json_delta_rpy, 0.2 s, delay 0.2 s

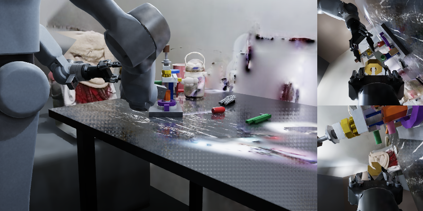R 447 62 145, 45 89 9, -22 20 -95, 68. L 470 115 142, 46 -89 7, 53 21 -82, 54. Camera -278 -1018 304, 61 76 -22, 78 -62 0

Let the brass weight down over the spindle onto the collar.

{"left": {"position": {"x": 1.0, "y": 0.0, "z": 0.2}, "grip": 0.13}}
